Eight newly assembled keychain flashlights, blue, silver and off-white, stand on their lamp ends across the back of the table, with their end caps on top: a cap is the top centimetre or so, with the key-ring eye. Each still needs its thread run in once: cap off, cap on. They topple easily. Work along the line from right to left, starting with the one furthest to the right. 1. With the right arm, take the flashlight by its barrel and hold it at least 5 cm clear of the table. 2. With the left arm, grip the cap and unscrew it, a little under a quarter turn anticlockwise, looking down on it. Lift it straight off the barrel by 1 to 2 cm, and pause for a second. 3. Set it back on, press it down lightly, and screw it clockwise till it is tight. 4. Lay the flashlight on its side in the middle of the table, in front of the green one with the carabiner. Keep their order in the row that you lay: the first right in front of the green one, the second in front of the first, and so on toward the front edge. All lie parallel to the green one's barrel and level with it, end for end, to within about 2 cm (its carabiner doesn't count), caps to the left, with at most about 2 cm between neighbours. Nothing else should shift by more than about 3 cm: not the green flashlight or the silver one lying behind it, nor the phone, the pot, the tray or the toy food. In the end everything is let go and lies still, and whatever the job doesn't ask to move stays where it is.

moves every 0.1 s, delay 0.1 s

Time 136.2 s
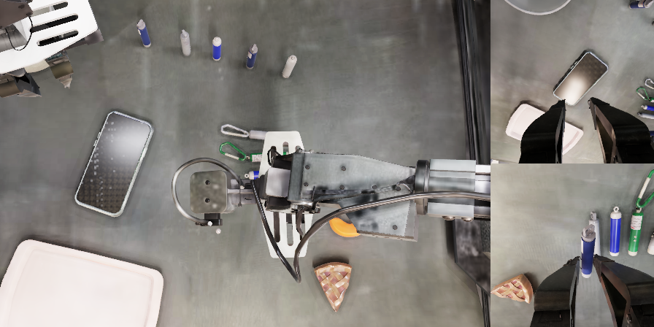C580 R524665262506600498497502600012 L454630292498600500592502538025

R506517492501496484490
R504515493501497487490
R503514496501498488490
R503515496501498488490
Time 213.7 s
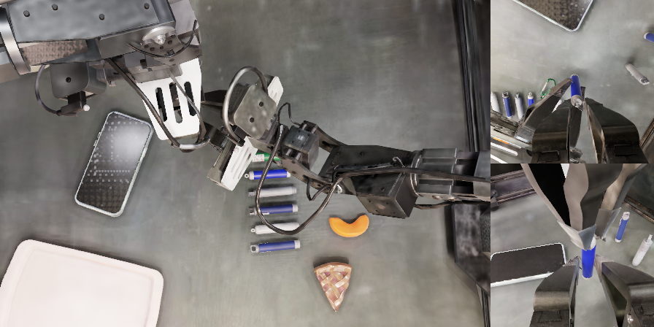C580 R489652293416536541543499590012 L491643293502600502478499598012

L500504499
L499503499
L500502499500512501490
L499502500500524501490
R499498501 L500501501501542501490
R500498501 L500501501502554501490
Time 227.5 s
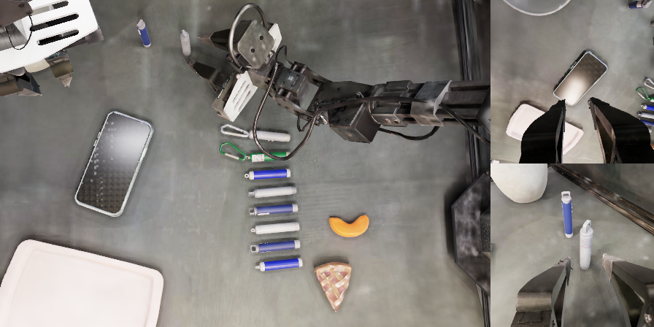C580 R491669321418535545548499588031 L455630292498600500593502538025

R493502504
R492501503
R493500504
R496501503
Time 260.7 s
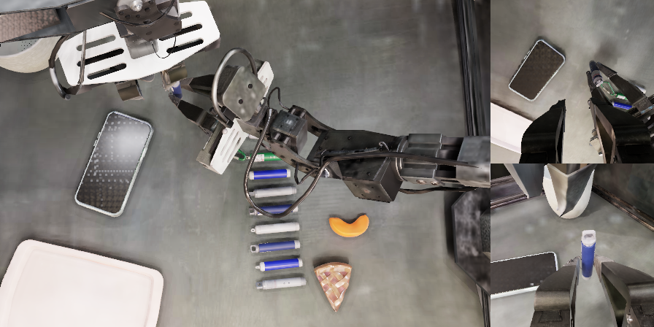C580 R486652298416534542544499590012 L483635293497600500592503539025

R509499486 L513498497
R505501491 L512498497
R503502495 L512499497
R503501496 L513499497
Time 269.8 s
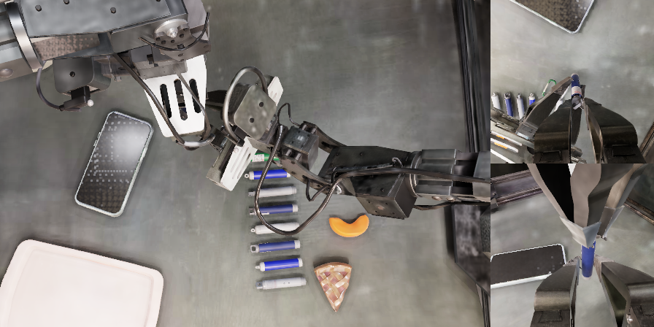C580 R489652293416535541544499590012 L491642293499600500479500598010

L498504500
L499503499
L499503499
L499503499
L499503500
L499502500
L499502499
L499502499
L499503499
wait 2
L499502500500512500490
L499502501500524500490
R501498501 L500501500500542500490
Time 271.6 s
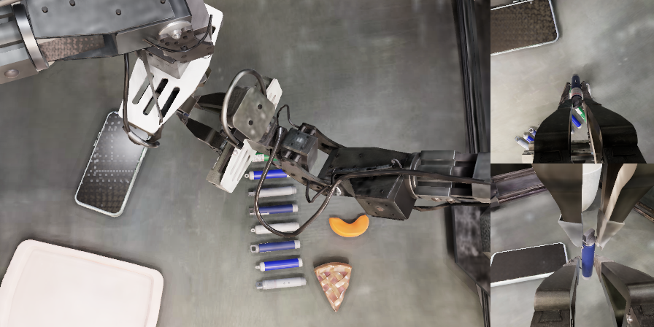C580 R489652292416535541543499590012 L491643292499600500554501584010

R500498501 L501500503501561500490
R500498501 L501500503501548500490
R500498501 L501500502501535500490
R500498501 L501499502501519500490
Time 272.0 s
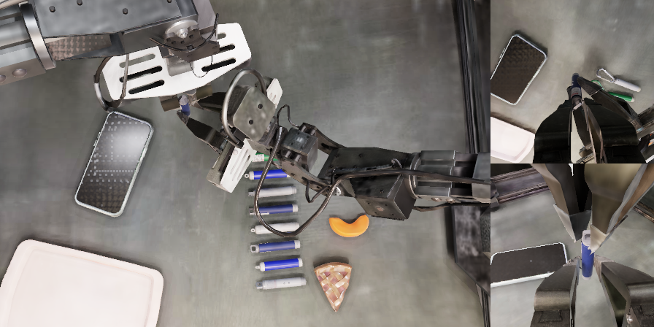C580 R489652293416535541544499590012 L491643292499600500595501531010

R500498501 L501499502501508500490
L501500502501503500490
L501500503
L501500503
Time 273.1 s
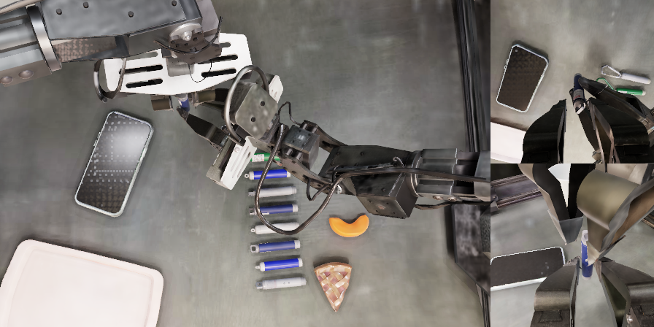C580 R489651294416533542544499590012 L490645292497600499598503520024

R500505496 L503495502
R500505497 L503495501
R500504497 L502496500
R500503497 L502488501
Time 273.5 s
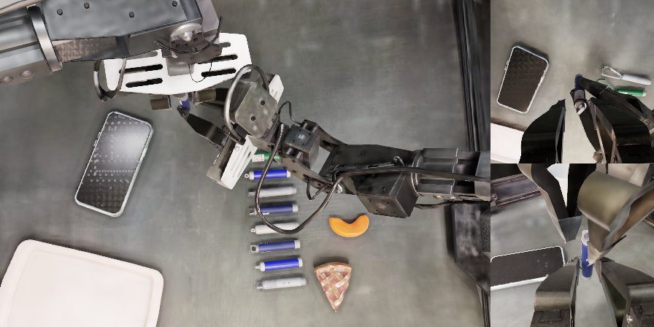C580 R489651294416534542544499590012 L490645292497600500598503520025

R499503498 L501480501
R499503498 L489472501500498499500
R500502498 L478469501500495499500
R500502498 L480474501501496498500
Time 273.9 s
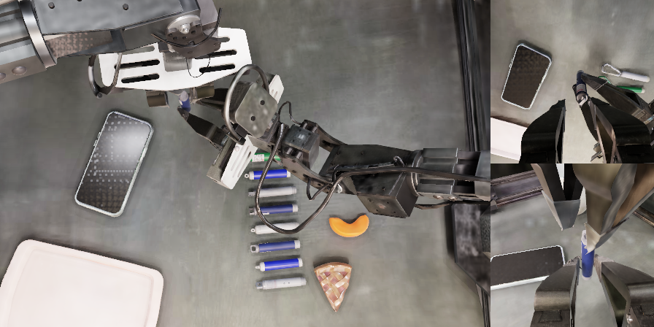C580 R489651294416534542544499590012 L489640292497600500598503520025

R505504489496496495490 L472483502500494499500
R510506479493494492490 L465490501500494500500
R513503476492493491490 L462491501500493499500
R514502474491493491490 L461491501500493499500
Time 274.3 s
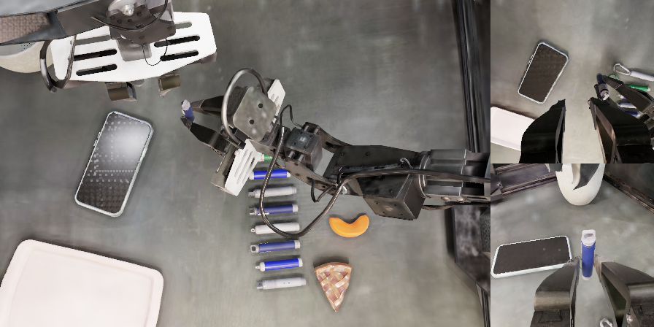C580 R490653290417542536540501592012 L479634292497600500597503525025

R516504473491493490490 L459492501500493500500
R515504475492494490490 L461494501500493500500
R516504474492493490490 L460494501500493500500
R517505472492493489490 L458495500500493500500
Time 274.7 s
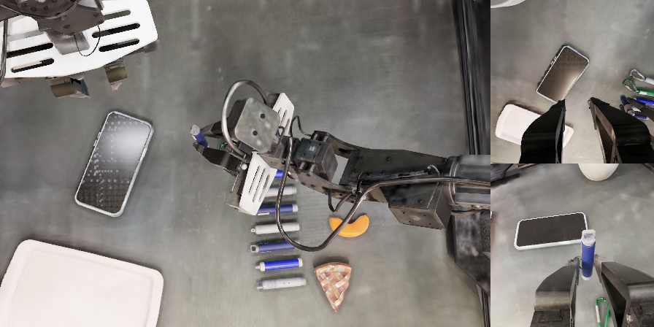C580 R495654281420554524533507594012 L466631292498600500595502531025

R516505475493493489490 L460495501500493500500
R518506470493492487490 L475498501500495500500
R521507466492491485490 L489501500
R515504476494494489490 L496502499
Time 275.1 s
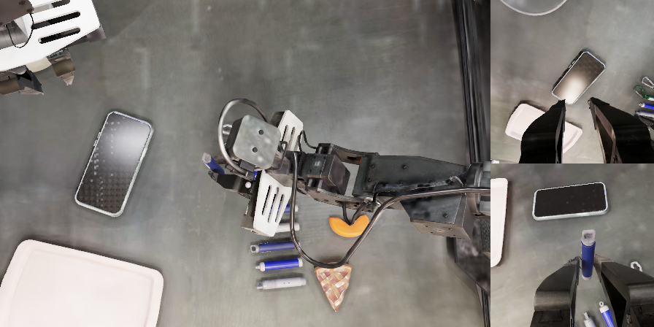C580 R500656271427568512526511596012 L455629292499600501593501537025

R513503475494494489490 L497503499
R515502472493493487490 L498502500
R517502465494491484490 L498503499
R518502464494490482490 L499502500
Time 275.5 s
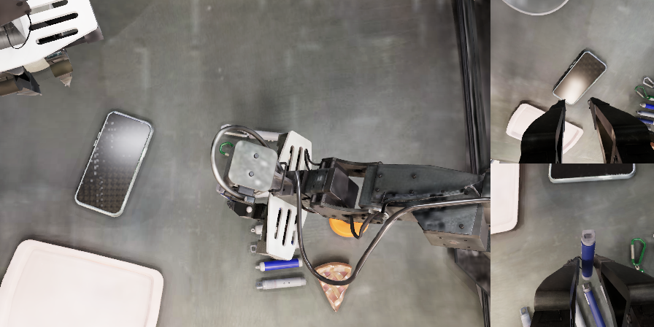C580 R507659261439580500520515597012 L455629292498600501593501537025

R517502465496490482490
R518503466497490481490
R518504466498490481490
R518506467499490480490
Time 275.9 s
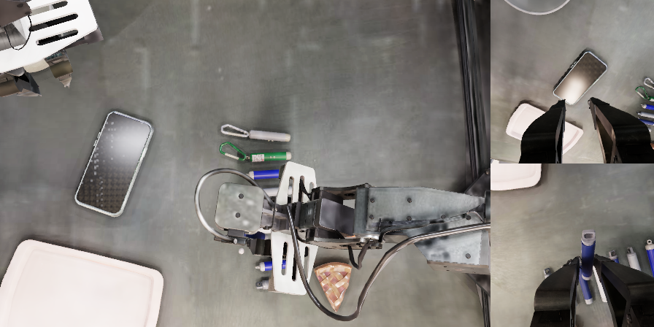C580 R513660249459591490511516598012 L455629292498600500593502538025

R518507469500491480490
R518507469501491480490
R517507470503490480490
R517507470504490480490
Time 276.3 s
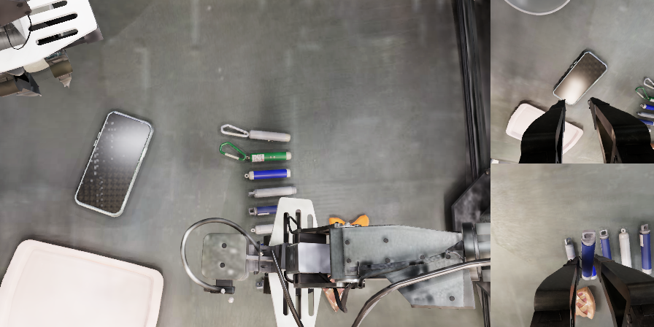C580 R520662237483598487503514599012 L455629292498600500593502538025

R515509473505491480490
R514512476505492480490
R512517482506493480490
R509520487506495481490
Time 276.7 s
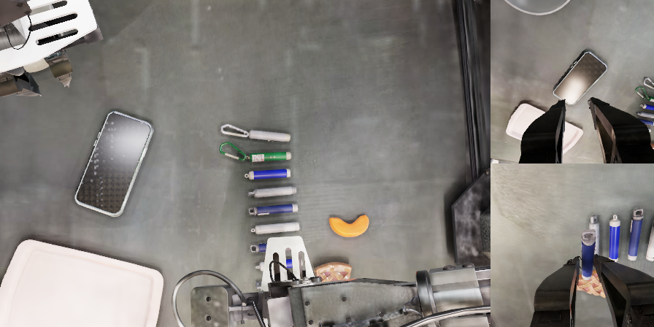C580 R526665228508599492494508599012 L455629292498600500593502538025

R506516492505497486490
R503513497504499489490
R501512499504500490490
R501512500504500491490
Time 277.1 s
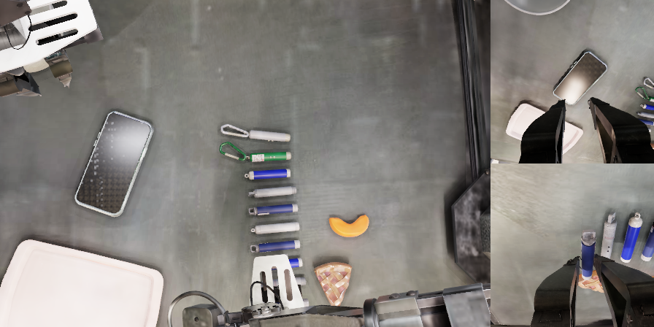C580 R527671225525597498492504600012 L455629292498600500593502538025

R501510500503500493490
R501508499502500495490
R500508499501500497490
R500508500
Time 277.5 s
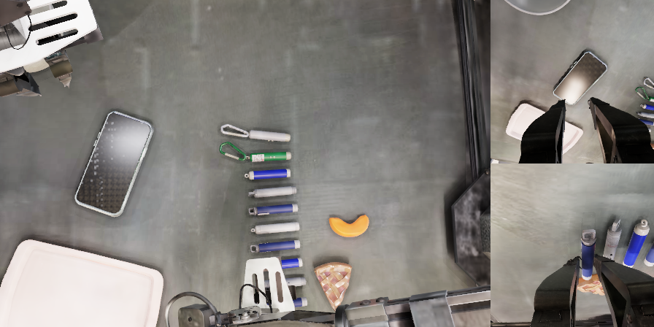C580 R528674225532595502491501600012 L455629292498600500593502538025

R500509500
R501507500
R500504500
hold
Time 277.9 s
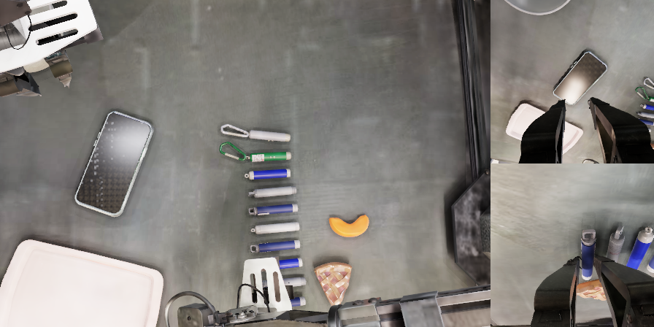C580 R528676225532595502491501600012 L455629292498600500593502538025

R502502500
R502501500
R502501500
R502501500
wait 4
R501501500501500499514
R500501500500500500507
R501480500500500505500
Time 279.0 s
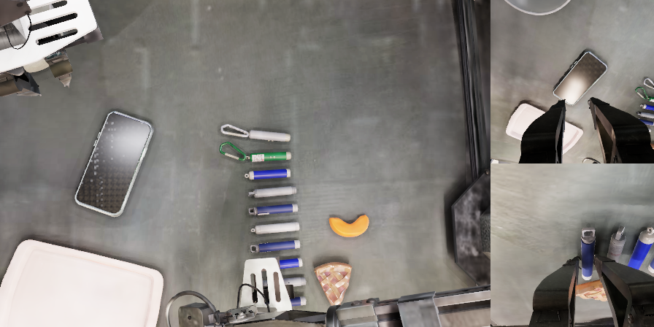C580 R528677225533594502492501600016 L454629292498600500593502538025

R501459500500501511500
R510447500499501517500
R519447500499502520500
R528459500499502519500
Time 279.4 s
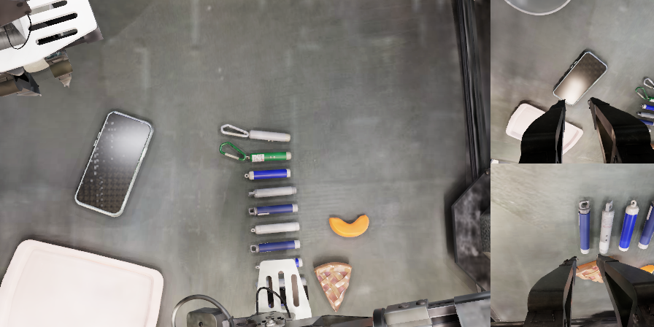C580 R529667225524597502493500600019 L454629292498600500593502538025

R533469500499502518500
R531480501500501514500
R532484501500501514500
R533487502500501514500
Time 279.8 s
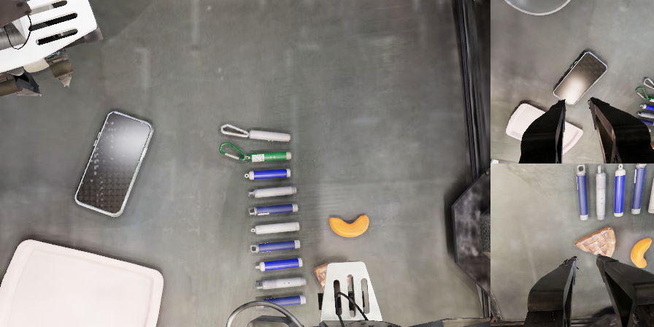C580 R540654225501600500496500600019 L454629292498600500593502538025

R531488502500501513500
R520493502500500508500
R516496502500500506500
R515496502500501506500
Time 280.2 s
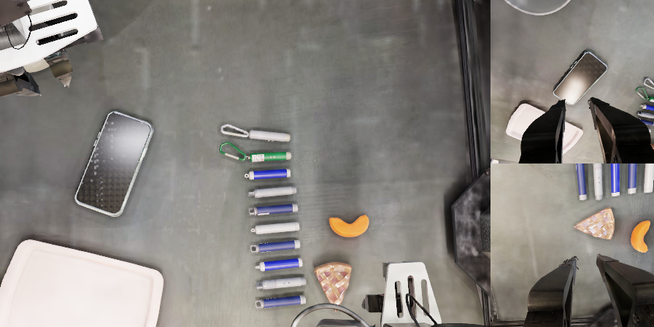C580 R550650225488599499497500600019 L455629292498600500593502538025

R516497501500501506500
R513497501501500506500
R510499502501500504500
R508500502501500503500
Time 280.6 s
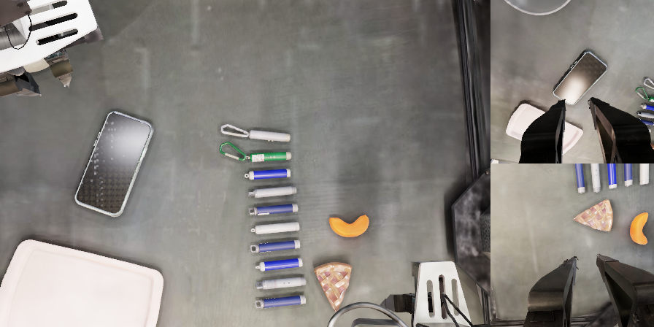C580 R555647225480598499498501600019 L455629292498600500593502538025

R507500502501500503500
R508500501501500503500
R508500501500500503500
R506501501
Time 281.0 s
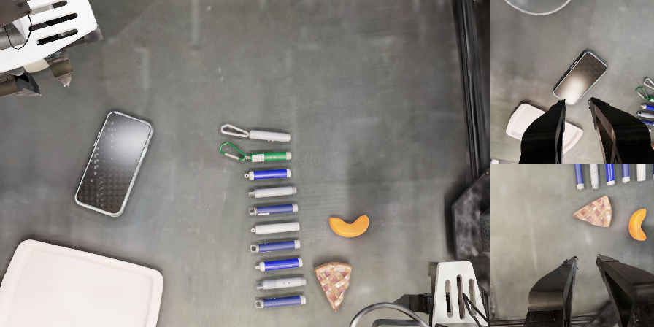C580 R558646225476597499498501600019 L455629292498600500593502538025

R503502502
R500503501
R500504501
R500504501
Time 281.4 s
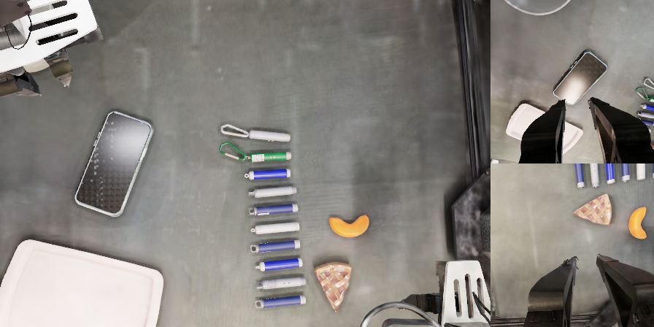C580 R559646225475597498498501600019 L455629292498600500593502538025

R500504501
R500503501
R500502501
R500502501
hold
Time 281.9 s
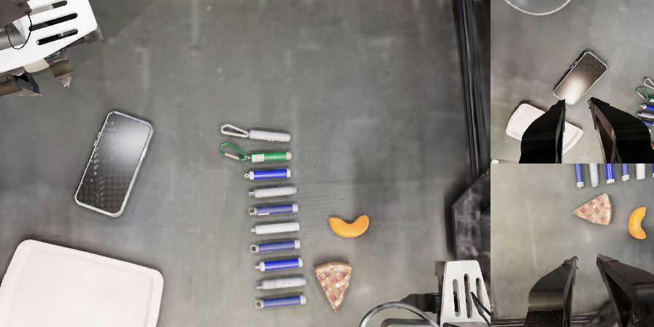C580 R559646225475597499498501600019 L454629292498600500593502538025

hold
hold
hold
hold
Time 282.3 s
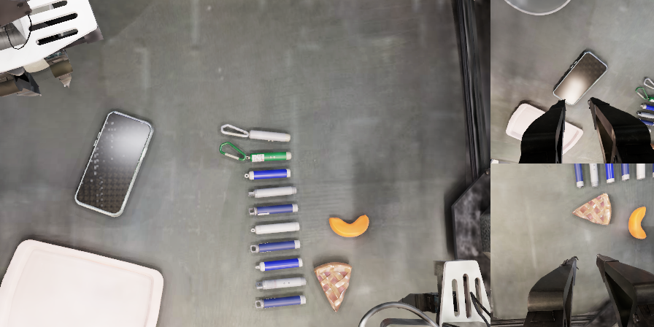C580 R559647225475597499498500600019 L454629292498600500593502538025

hold
hold
hold
hold
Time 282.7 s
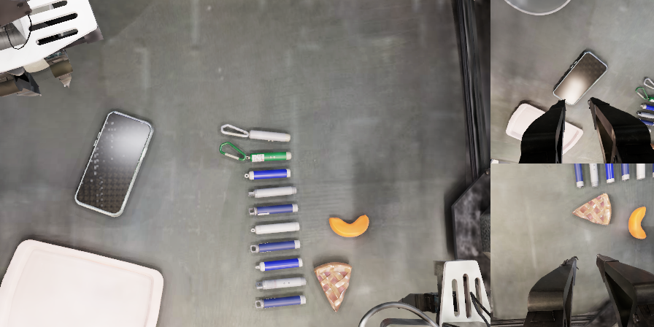C580 R559647225475597499498500600019 L454629292498600500593502538025

hold
hold
hold
hold
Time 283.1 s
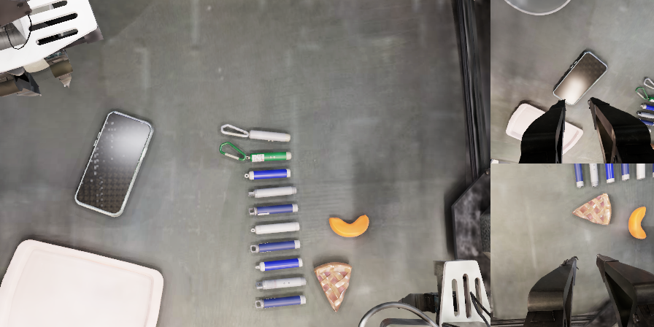C580 R559647225475597499498500600019 L454629292498600500593502538025

done
